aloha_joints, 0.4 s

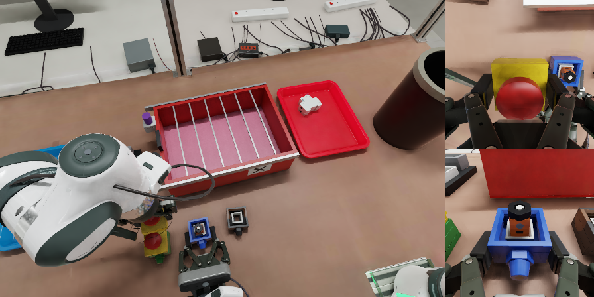R joints -45 -71 126 -112 -33 146 132, 286 36 20, 94 0 -35, 0 -100 0, 63. L joints -68 2 18 -134 0 136 -52, 320 138 161, 1 3 -100, 2 -100 -3, 63. Camera 143 -7 790, 47 -10 -88, -22 -98 -1
[-1.187, 0.032, 0.313, -2.343, 0.000, 2.365, -0.916, 0.76, -0.790, -1.240, 2.202, -1.959, -0.575, 2.552, 2.310, 0.76]

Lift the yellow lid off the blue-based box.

[-1.154, -0.109, 0.344, -2.485, 0.035, 2.391, -0.853, 0.27, -0.798, -1.252, 2.209, -1.945, -0.571, 2.550, 2.318, 0.28]
